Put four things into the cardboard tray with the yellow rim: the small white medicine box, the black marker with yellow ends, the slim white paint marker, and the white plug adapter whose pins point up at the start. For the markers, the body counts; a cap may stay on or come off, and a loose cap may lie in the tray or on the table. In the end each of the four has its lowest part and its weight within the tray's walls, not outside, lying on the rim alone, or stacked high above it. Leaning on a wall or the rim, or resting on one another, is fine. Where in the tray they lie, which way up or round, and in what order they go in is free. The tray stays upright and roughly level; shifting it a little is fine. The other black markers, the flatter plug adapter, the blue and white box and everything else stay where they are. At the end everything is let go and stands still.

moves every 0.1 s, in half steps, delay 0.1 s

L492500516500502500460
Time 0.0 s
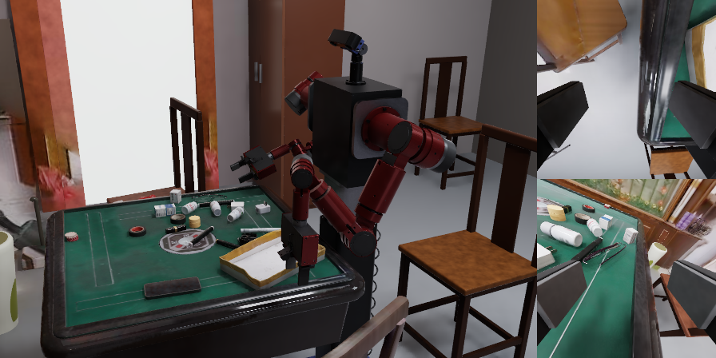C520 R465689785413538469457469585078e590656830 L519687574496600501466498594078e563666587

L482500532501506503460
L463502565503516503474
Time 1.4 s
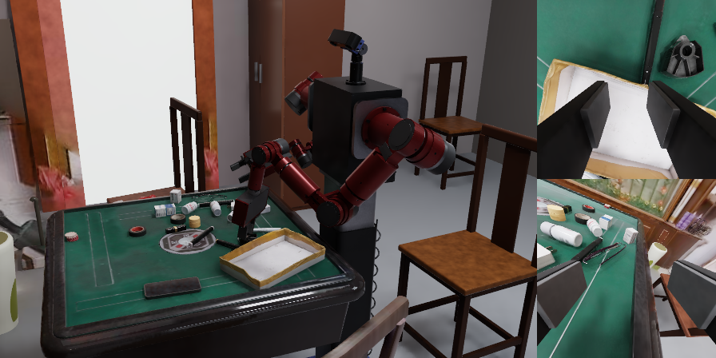C520 R465689785413538469457469585078e590656830 L476690651480597514550498586035e544653615

L457520576498518506500
L473526545499510504500
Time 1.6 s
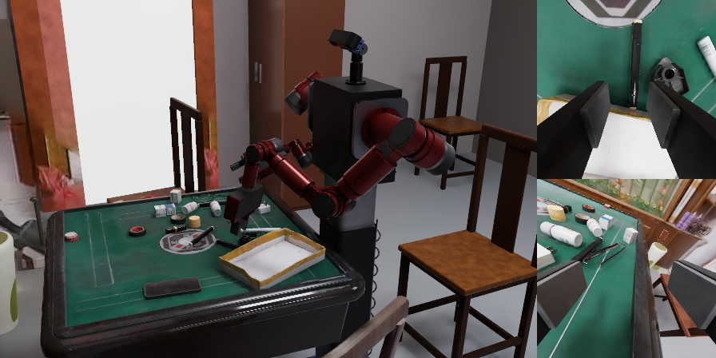C520 R465689785413538469457469585078e590656830 L472693658479597515555499584035e542651619

L486526520
L495516507e496496492
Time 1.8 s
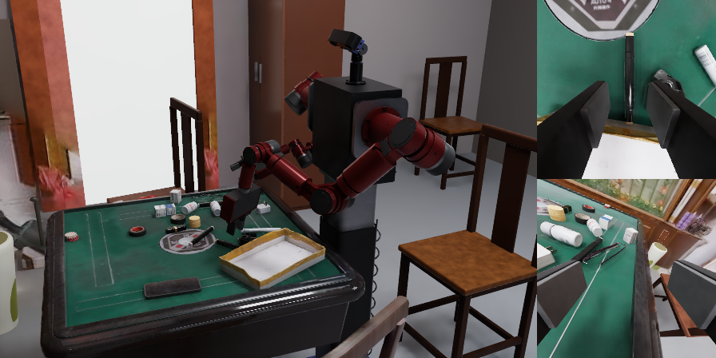C520 R465689785413538469457469585078e590656830 L471695659478596515555500583035e542650619

L499504502e497496490
L500500496
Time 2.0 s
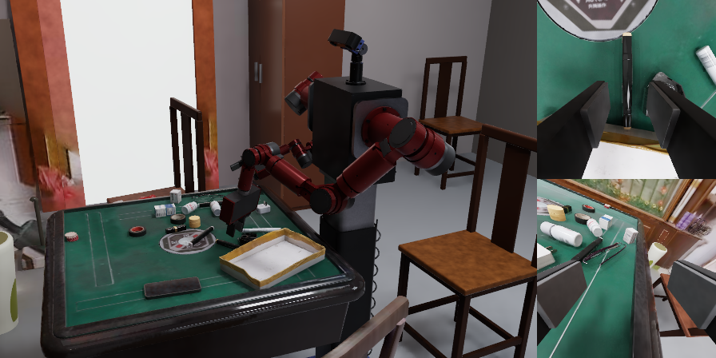C520 R465689785413538469457469585078e590656830 L471695659478597515555500583035e542650619

hold
hold
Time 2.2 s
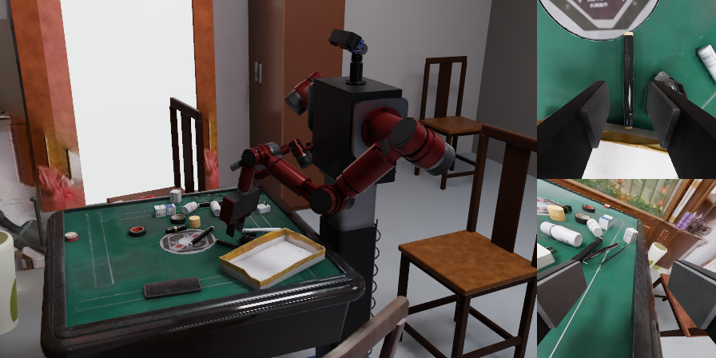C520 R465689785413538469457469585078e590656830 L471695659478597515555500583035e542650618

hold
L497510503
L494522504
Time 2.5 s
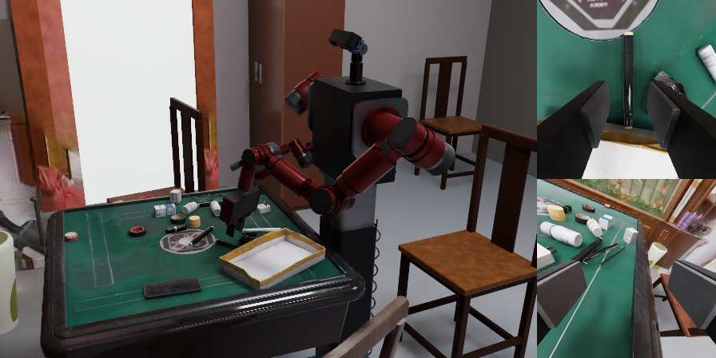C520 R465689785413538469457469585078e590656830 L470697659478596515555500583035e542650619

L491540507500498500500
L488554510
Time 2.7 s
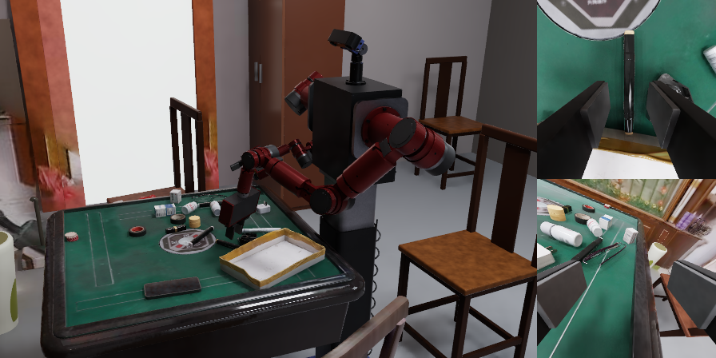C520 R465689785413538469457469585078e590656830 L469700660478596515555500584035e542650619

L490550511
L490540509
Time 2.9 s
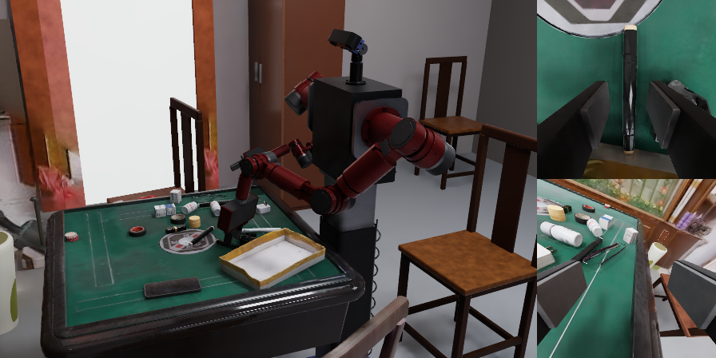C520 R465689785413538469457469585078e590656830 L468706661478596515555500584035e542650620

L493526506
L497516503
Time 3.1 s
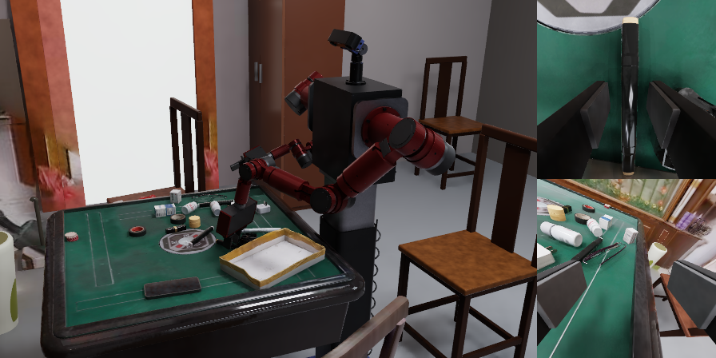C520 R465689785413538469457469585078e590656830 L467709662478596515555500584035e542650621

L497508501
hold
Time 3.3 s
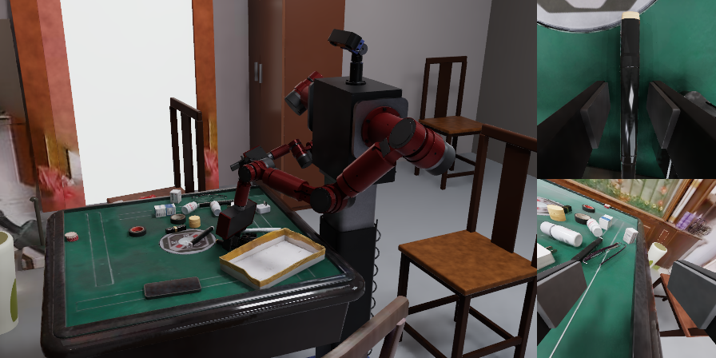C520 R465689785413538469457469585078e590656830 L467710662478596515555500584035e542650621

hold
hold
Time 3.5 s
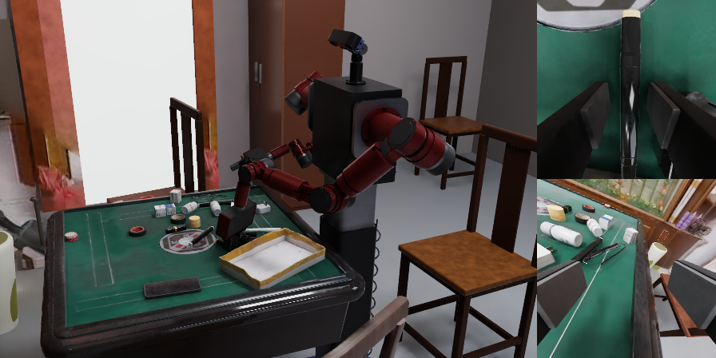C520 R465689785413538469457469585078e590656830 L467710662478596515555500584035e542650621

L499498502500500500465
L500498500500498500465
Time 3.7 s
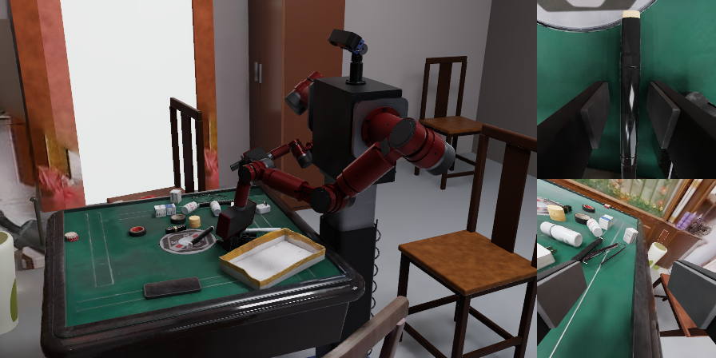C520 R465689785413538469457469585078e590656830 L467710662478596515555500584018e542650621

L500498500500498500482
L500500500500500500485
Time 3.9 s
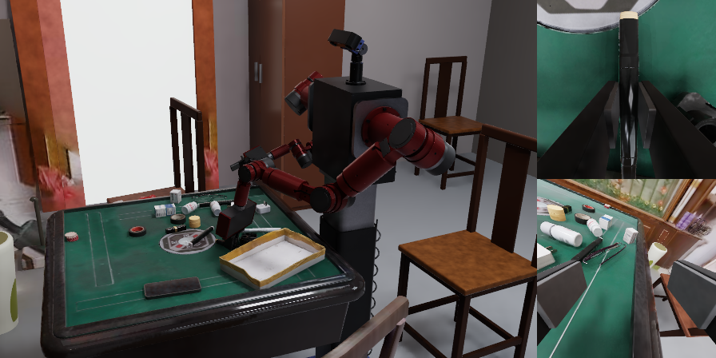C520 R465689785413538469457469585078e590656830 L467710662478596514554500584016e542650622

L497482503500500500485
L493464506500500500485
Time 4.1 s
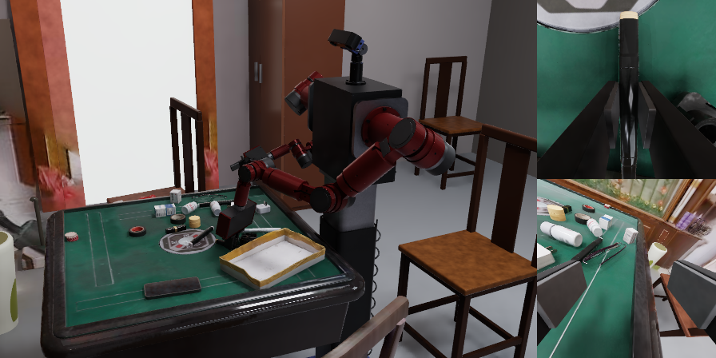C520 R465689785413538469457469585078e590656830 L467707662478597514554500584016e541648622

L491422507500494500490
L492390504500488500490
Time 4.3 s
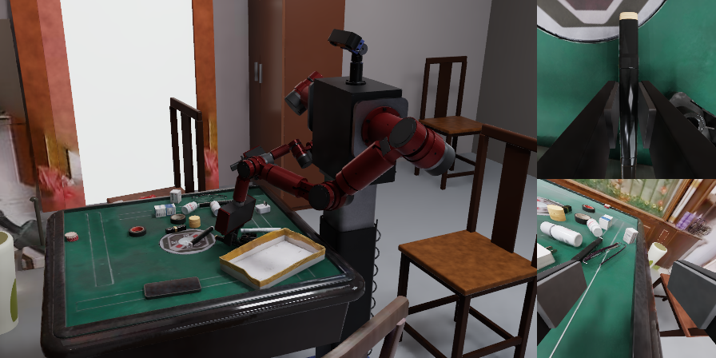C520 R465689785413538469457469585078e590656830 L466698662479597513551500586016e539645623

L521404467501466498490e492490476
L550432429500446496490e509526459
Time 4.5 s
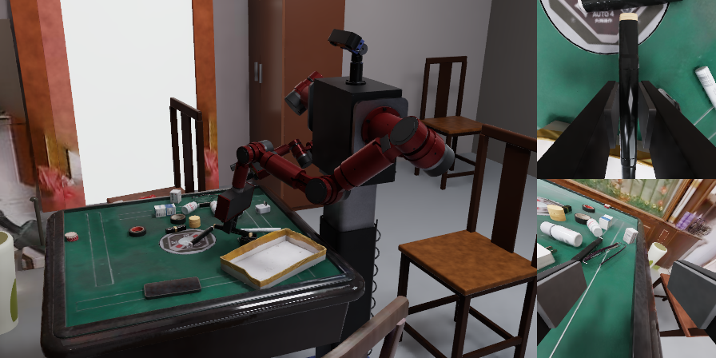C520 R465689785413538469457469585078e590656830 L470688657478597510536499593016e539645620

L564472408497438497490
L569494411498434499490
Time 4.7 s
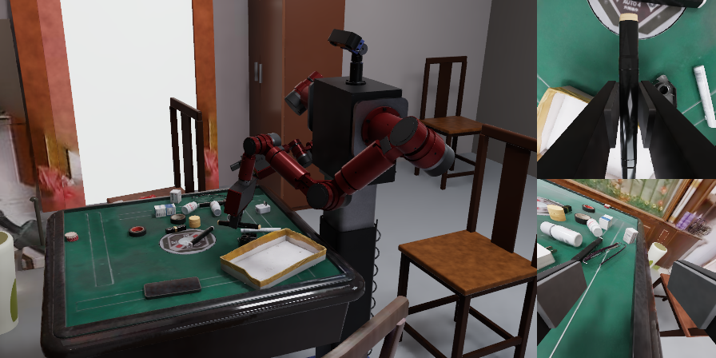C520 R465689785413538469457469585078e590656830 L477686647477597503512500599015e542651616

L574504410500434500490
L572506409500432500490
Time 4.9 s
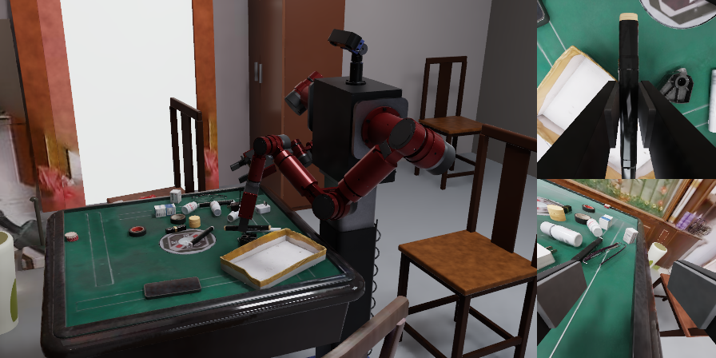C520 R465689785413538469457469585078e590656830 L483686640477597498493500600015e546656615

L573516408499436502490
L575526408500442506490
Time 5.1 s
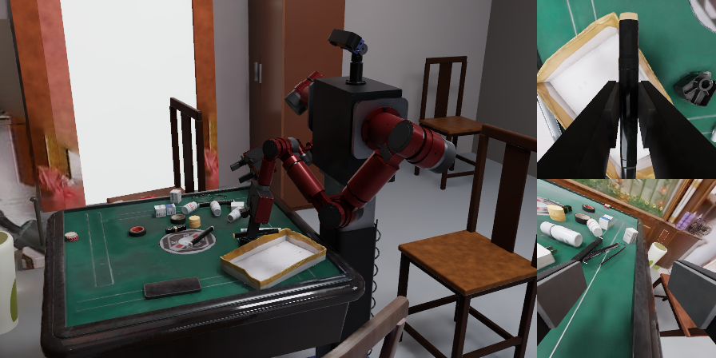C520 R465689785413538469457469585078e590656830 L492687627477597491463500593015e553664612

L559558428500460504490
L542584451499478502490
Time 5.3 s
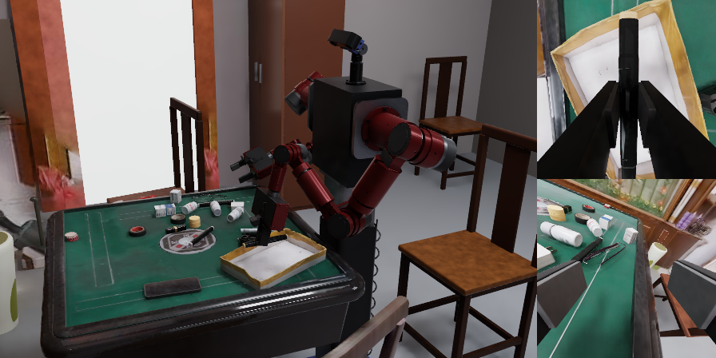C520 R465689785413538469457469585078e590656830 L496692622476596488454499589016e558668610

L526584471498488499490
L515574488
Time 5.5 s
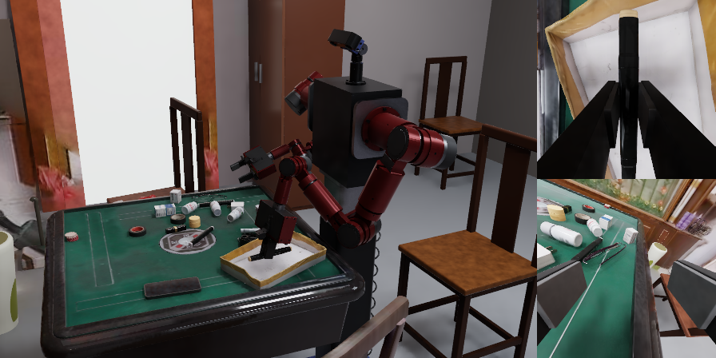C520 R465689785413538469457469585078e590656830 L499701619476596487449499586016e564673608

L508552496e528518504
L505534498e518512509
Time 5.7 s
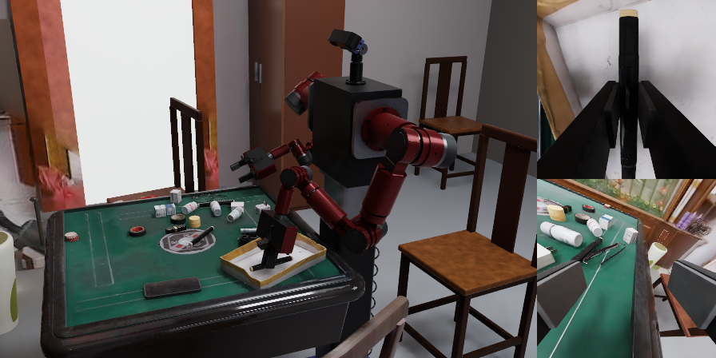C520 R465689785413538469457469585078e590656830 L499706618477596486449500586016e567675608

L501516503
L502504501
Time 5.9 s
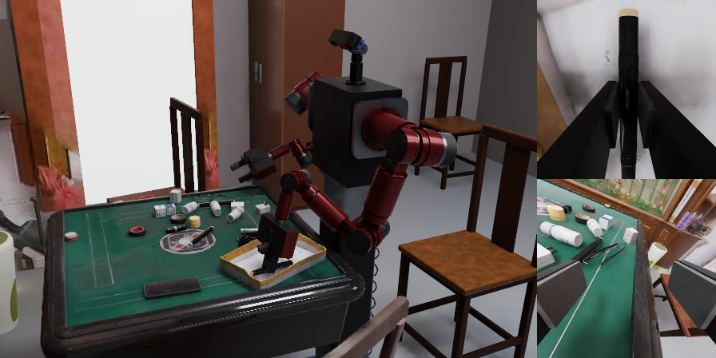C520 R465689785413538469457469585078e590656830 L500708618477596486449500586016e569676608

hold
hold
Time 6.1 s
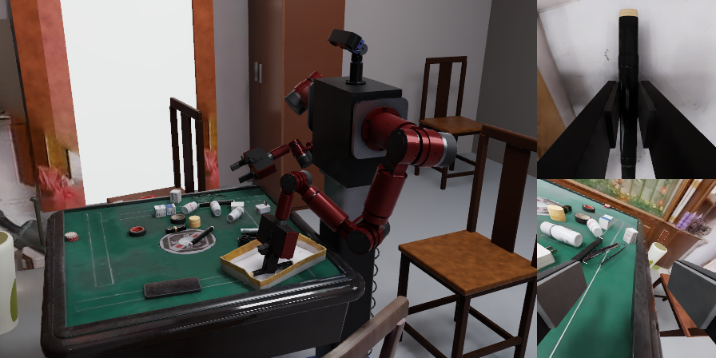C520 R465689785413538469457469585078e590656830 L500708618477596487449500586016e569676608

R486500493500500500466 L500500500500500500515
R473500486500500500466 L500498500500500500515
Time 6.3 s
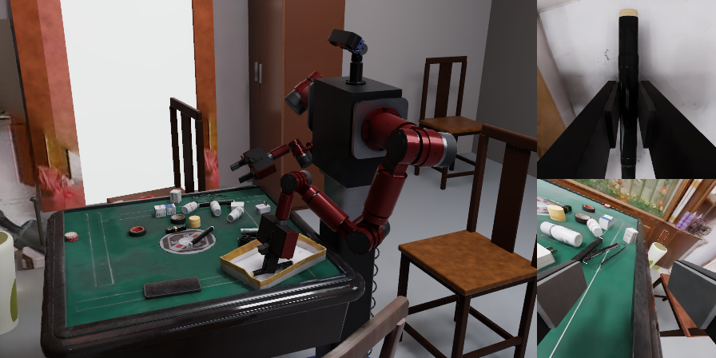C520 R463690784413538469457469585053e587659831 L500708618477596486449500586024e569676608

R444496466496504492482 L500484500500500500511
R421496454494508487500e348572552 L498470499
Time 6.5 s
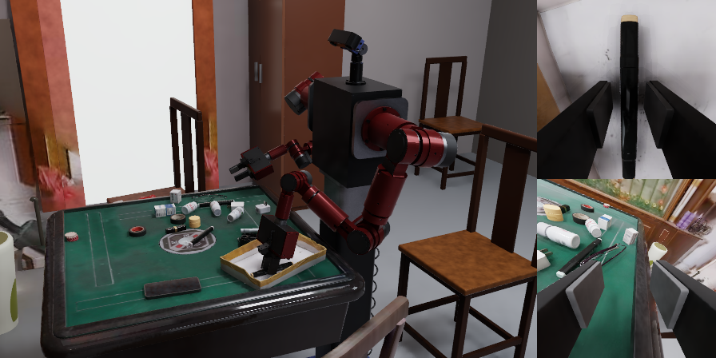C520 R459691782414542471458472586044e579663834 L500707618478596486449500586030e568675609

R408488442489514479500e305584519 L498438493
R403490445487524465500 L501410485
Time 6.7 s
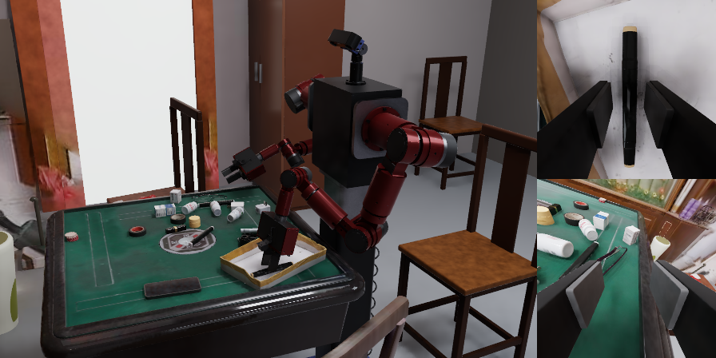C520 R448692776418552477463482591044e555674833 L500699617478597486449501586030e564673609

R406480442483532464500 L503408452503500497500
R414476445483538464500 L508416422507500492500
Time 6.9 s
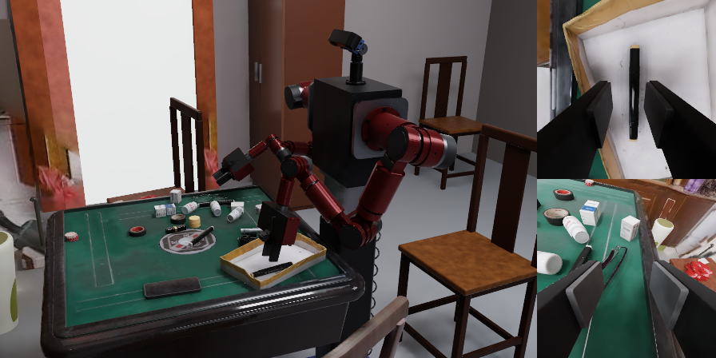C520 R439692771424564485474491596044e536681820 L502690611481597488449501586030e559669607

R421482447483544464500e335510347 L510444399507500492500
R424482451485548465500e351478355 L512470387505500491500
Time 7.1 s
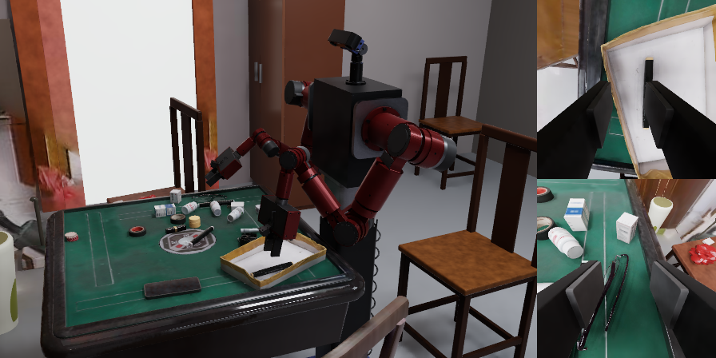C520 R433692768430571492486497599044e524681808 L502685603483598491450500587030e557667602

R427488456490548469500 L514484399503498492500e496482454
R427492456493548472500 L512488417504498495500e499486463
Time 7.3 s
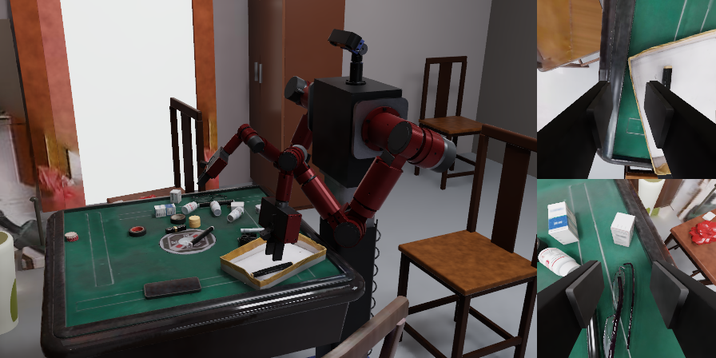C520 R424691763442582505510501599044e507676791 L504683590487599492450500587030e557664596

R438504466498540478500 L508494445
R444508473499532485500 L506496462
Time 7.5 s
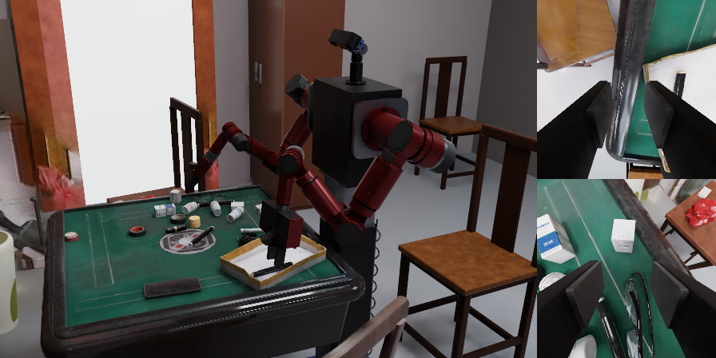C520 R417693760450586512524500597044e499670783 L505683585488599493450500586030e557664593

R464516487499520491500 L503498482
R478516496499508497500 L500498496
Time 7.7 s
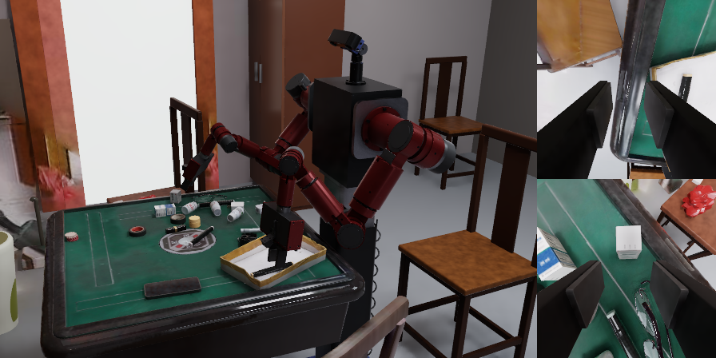C520 R414694759453587514530500596044e496668781 L505683583488599493449500586030e557663593

R491512501
hold
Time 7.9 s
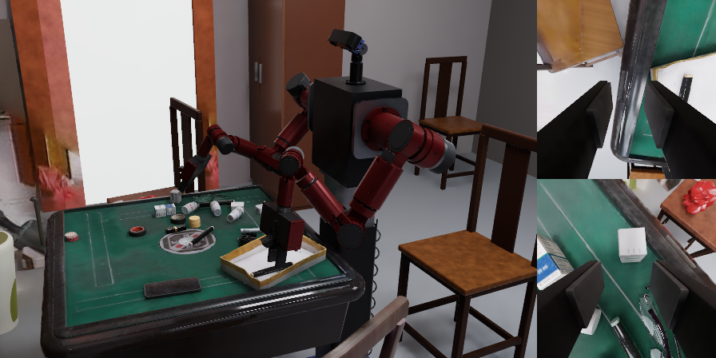C520 R413695759453587515530500595044e495668781 L505683583487599493449500586030e557663592

hold
hold
